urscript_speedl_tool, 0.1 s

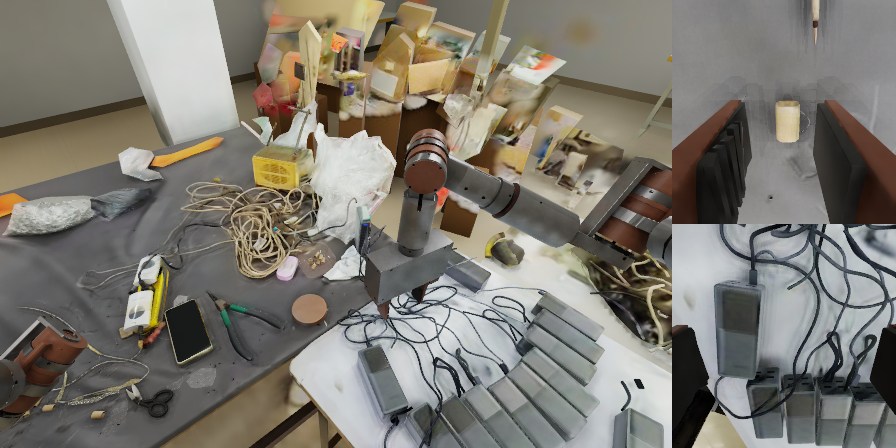R 118 513 371, 0 100 0, 89 0 45, 72. L -779 664 275, -1 100 1, 85 0 52, 27. Base. Camera 691, -1 65 76, 100 1 0

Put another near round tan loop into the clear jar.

speedl(in_tool([0.000, 0.000, 0.000, 0.00, 0.00, 0.00]), a=5) # right
rq_move(0) # right
speedl(in_tool([-0.005, 0.011, 0.023, 0.00, 0.00, 0.00]), a=5) # left
rq_move(159) # left
set_base([0.000, 0.000, 0.00])
